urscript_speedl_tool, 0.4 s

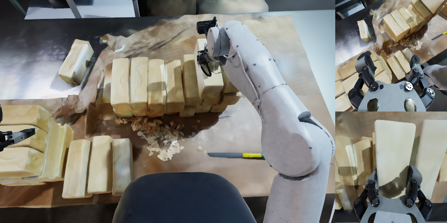R 165 622 490, -1 90 44, 99 -5 12, 79. L -388 458 169, 37 61 70, 88 0 -47, 99. Camera 922, 0 92 39, 100 0 0

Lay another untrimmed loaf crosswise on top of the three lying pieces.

speedl(in_tool([0.000, -0.001, 0.001, 0.00, 0.00, 0.00]), a=5) # right
rq_move(98) # right
speedl(in_tool([0.000, 0.000, 0.000, 0.00, 0.00, 0.00]), a=5) # left
rq_move(47) # left
